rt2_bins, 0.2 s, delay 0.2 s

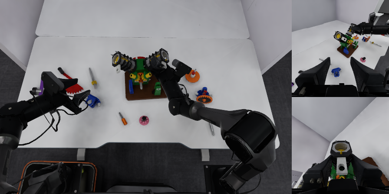R 431 -56 189, 93 30 -22, 6 -71 -70, 54. L 289 226 237, 65 -58 -48, -67 -74 -1, 59. Camera -1 3 849, 39 -1 -92, 1 -100 2

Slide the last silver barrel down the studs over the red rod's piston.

0 127 130 126 128 128 128 222 128 128 128 128 128 128 103
